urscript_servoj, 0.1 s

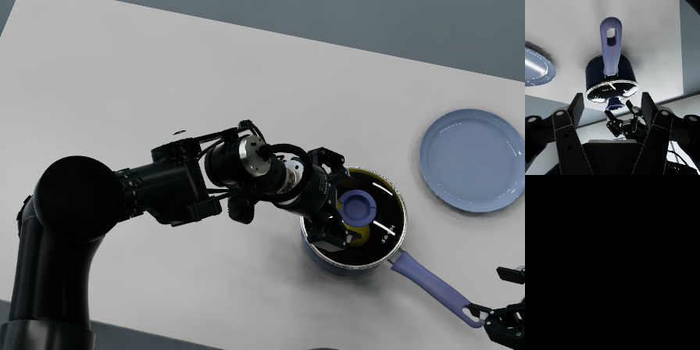R joints 96 -69 -41 101 79 -3 -33, 316 -235 193, 23 62 -75, -84 52 17, 70. L joints -81 7 13 -59 -78 17 26, 414 -39 141, 11 -66 -74, 99 17 -1, 81. Camera 78 39 1182, 33 7 -94, 20 -98 0
servoj([1.6739, -1.2046, -0.7202, 1.7648, 1.3863, -0.0532, -0.5683]) # right
rq_move(51) # right
servoj([-1.4120, 0.1174, 0.2308, -1.0353, -1.3625, 0.3042, 0.4564]) # left
rq_move(20) # left

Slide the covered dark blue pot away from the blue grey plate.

servoj([1.5880, -1.1331, -0.7307, 1.7203, 1.3913, 0.0296, -0.5243]) # right
servoj([-1.4708, 0.2160, 0.2142, -1.1453, -1.3813, 0.3397, 0.4562]) # left
rq_move(19) # left
